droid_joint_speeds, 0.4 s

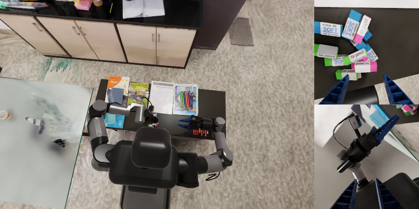R joints -12 -61 23 -69 -153 93 -73, 264 -208 218, 0 100 0, -71 0 -71, 31. L joints -76 42 -86 -110 70 55 2, 272 -8 67, 0 -29 -96, -1 -96 29, 55. Camera 63 -47 1266, 30 2 -95, 10 -100 1

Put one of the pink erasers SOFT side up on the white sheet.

[0.00, 0.00, 0.00, 0.00, 0.00, 0.00, 0.00, 0.70, 0.09, -0.14, -0.06, 0.19, -0.09, -0.08, 0.03, 0.47]
